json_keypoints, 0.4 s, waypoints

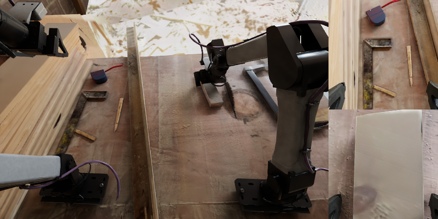R 488 -168 17, 45 9 -89, 21 -98 0, 88. L 282 347 318, 52 1 -85, 0 -100 -1, 89. Camera -83 3 562, 59 4 -81, 4 -100 -2
{"right": {"points": [434.7, -179.4, 124.0, 477.0, -115.2, 17.1, 499.7, -221.2, 17.4]}, "left": {"points": [219.6, 345.5, 420.1, 282.1, 292.5, 316.8, 281.7, 401.9, 318.4]}}

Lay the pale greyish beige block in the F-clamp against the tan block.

{"right": {"points": [439.5, -180.2, 125.1, 486.7, -123.2, 19.9, 506.1, -213.6, 20.2]}, "left": {"points": [219.4, 345.5, 420.2, 282.1, 292.4, 317.0, 281.8, 401.7, 318.5]}}
